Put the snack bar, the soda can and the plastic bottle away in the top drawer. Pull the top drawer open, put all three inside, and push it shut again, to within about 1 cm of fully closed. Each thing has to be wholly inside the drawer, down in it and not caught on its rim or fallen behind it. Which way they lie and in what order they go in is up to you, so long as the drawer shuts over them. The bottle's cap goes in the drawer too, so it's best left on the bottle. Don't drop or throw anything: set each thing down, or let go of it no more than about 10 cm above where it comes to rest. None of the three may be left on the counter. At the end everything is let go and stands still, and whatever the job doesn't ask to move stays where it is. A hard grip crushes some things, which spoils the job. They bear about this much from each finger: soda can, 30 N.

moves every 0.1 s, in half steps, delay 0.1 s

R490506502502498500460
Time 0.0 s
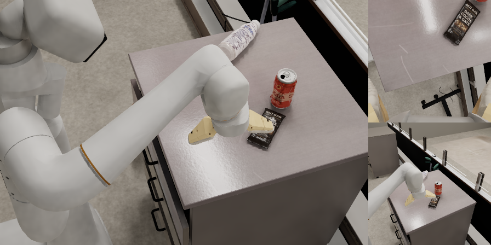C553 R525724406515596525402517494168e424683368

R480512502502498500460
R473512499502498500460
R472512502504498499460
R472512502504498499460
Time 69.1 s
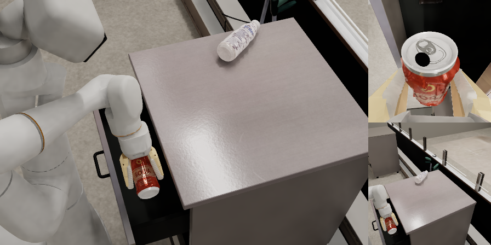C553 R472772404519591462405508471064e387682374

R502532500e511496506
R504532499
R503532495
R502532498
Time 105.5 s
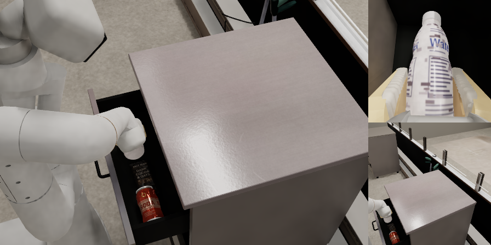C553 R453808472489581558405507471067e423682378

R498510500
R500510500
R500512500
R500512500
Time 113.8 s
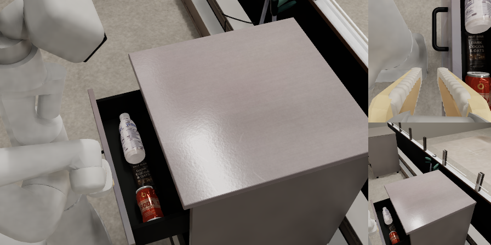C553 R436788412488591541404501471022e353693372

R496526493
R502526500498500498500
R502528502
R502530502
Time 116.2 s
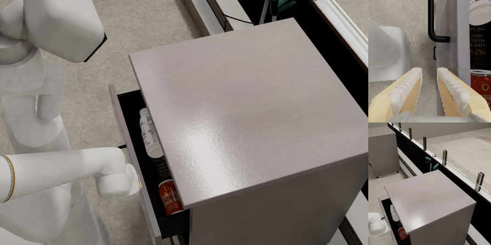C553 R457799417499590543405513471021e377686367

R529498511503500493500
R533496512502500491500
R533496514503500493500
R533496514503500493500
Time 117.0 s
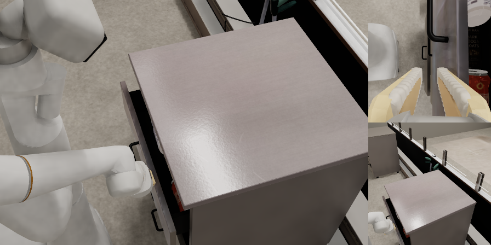C553 R467800420506589545407521471021e385684366

R518496509
R518498509504500497500
R520498508503500495500
R518498509
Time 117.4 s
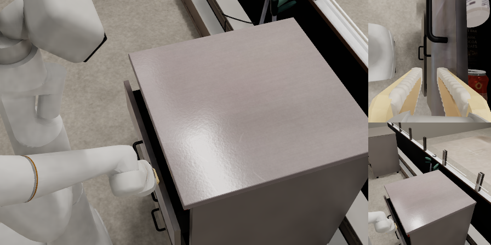C553 R470799421508589546407523472021e387684366

R516498507501500496500
R518496507
R516496507
R514498507502500498500
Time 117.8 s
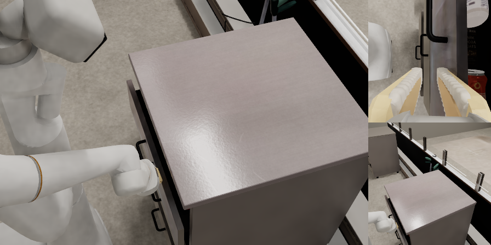C553 R473799422510588546407525471021e389684366

R514498507503500495500
R514496507
R513498505
R513498505502502498500
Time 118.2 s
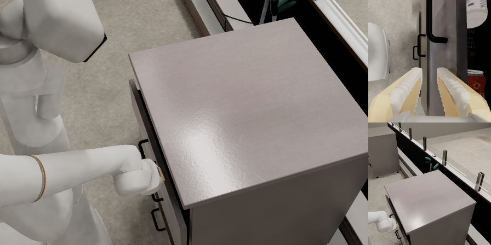C553 R474799423511588546408527471021e391683366

R516498507
R514496507501500496500
R514496507
R513496505
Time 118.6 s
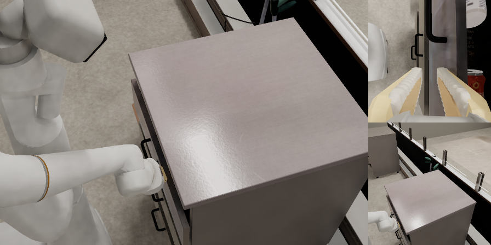C553 R476799423512588547408528472021e392683366

R513496505
R509496506
R507496505
R505496503
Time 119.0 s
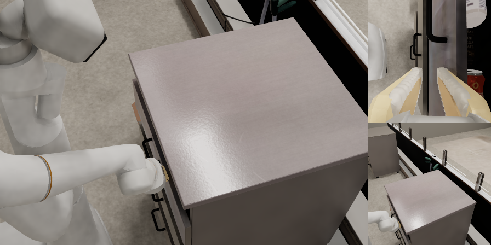C553 R477799424512588547408528472021e394683366

R505496503
R505498503
R505498503
R505498503
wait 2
R492492500
R481486496499500504500
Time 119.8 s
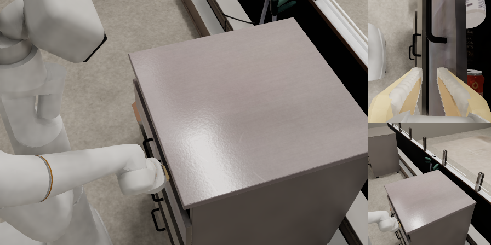C553 R478799424513587547408529472021e393683366

R471486489498500509500
R473488487496500511500
R482492489497502507500
R484488491498502502518
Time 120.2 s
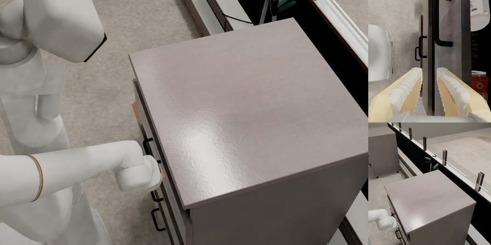C553 R474796423508588546407524471021e389684366

R478484490499500504518
R476480491499500504510
R478482490
R478480490498502502500
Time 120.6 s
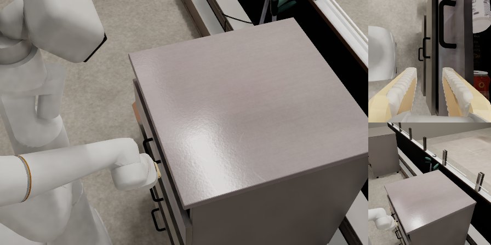C553 R470793422506589546407522471038e384685366

R478480490
R477480488498500502500
R480486490
R482486491498502502512
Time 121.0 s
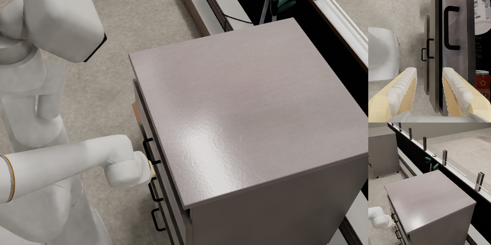C553 R466789421505589545406520471038e377686366

R478482490497500505512
R478480490497500505507
R478482490
R477482488
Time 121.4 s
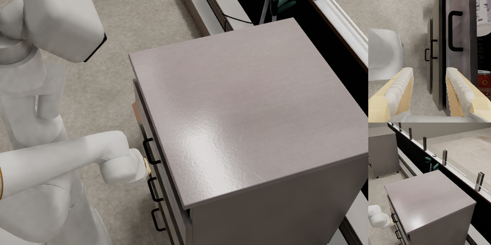C553 R462785420503590544406518471050e372687366

R477480488498502502500
R484486491
R493496493
R495502495
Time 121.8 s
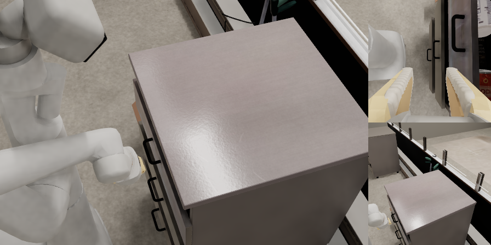C553 R459781419503590544406517471050e367688367

R495502495
R495502495
R497502496
hold
hold
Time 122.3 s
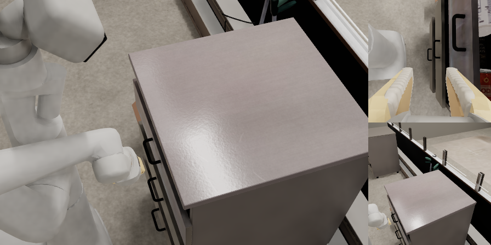C553 R459781418503590544406517472050e367688367

hold
hold
hold
hold
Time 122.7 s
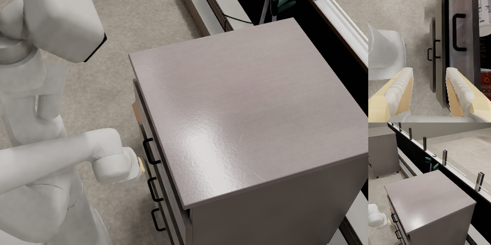C553 R459781418503590544406516472050e367688367

hold
hold
hold
hold
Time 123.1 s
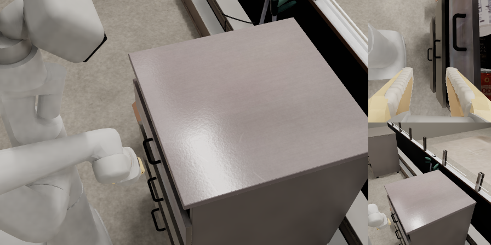C553 R459781418503590544406516472050e367688367

hold
hold
hold
hold
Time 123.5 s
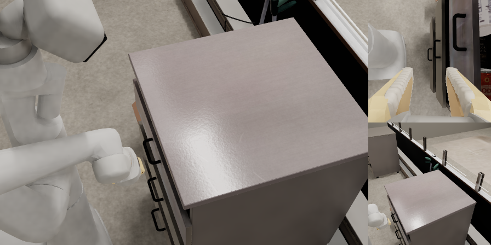C553 R459781418503590544406516472050e367688367

done
